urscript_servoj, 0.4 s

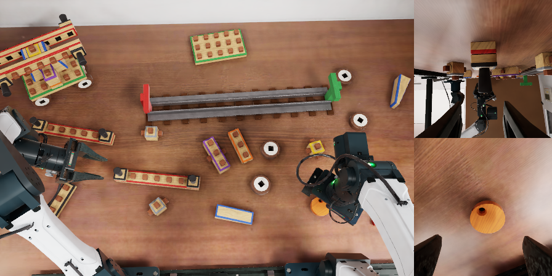R joints -2 71 37 -56 0 35, 174 -255 72, 1 1 -100, -60 -80 -1, 84. L joints 33 127 81 -89 39 -30, 265 295 81, -11 -84 -54, 99 -14 2, 43. Camera 31 29 898, 35 0 -94, -3 -100 -1
servoj([-0.0435, 1.2310, 0.6510, -0.9730, 0.0020, 0.6040]) # right
rq_move(29) # right
servoj([0.5816, 2.2196, 1.4156, -1.5552, 0.6874, -0.5291]) # left
rq_move(138) # left

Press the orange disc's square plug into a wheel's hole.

servoj([-0.0590, 1.2403, 0.6253, -0.9578, -0.0002, 0.6155]) # right
rq_move(28) # right
rq_move(135) # left
